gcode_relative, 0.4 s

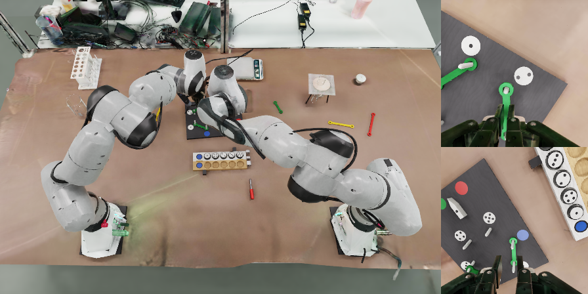R 432 72 149, 11 14 -98, -91 42 -4, 23. L 554 140 49, 0 1 -100, 81 59 0, 9. Camera -300 28 1286, 45 0 -89, 0 -100 0

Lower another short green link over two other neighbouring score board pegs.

T1 G91 G1 X0.0 Y0.0 Z0.0 A0.0 B0.0 C0.0 S22.5
T2 G91 G1 X-1.5 Y1.8 Z-10.7 A0.0 B0.0 C0.0 S0.4
